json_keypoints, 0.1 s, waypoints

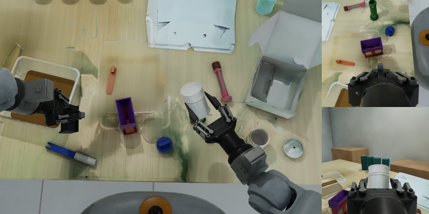R 458 -100 229, 81 57 -17, 58 -82 0, 57. L 421 210 183, 9 -42 -90, -100 -6 -7, 14. Camera 91 -19 1251, 32 1 -95, 3 -100 0
{"right": {"points": [361.3, -167.8, 250.2, 435.9, -68.5, 229.3, 479.9, -131.1, 229.1]}, "left": {"points": [410.7, 260.7, 290.9, 404.5, 208.7, 181.6, 438.3, 210.8, 183.9]}}

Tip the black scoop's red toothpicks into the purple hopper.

{"right": {"points": [362.1, -168.0, 251.1, 448.6, -85.6, 229.7, 469.2, -115.2, 229.4]}, "left": {"points": [396.4, 291.1, 281.3, 393.5, 258.1, 165.6, 413.4, 258.4, 166.7]}}
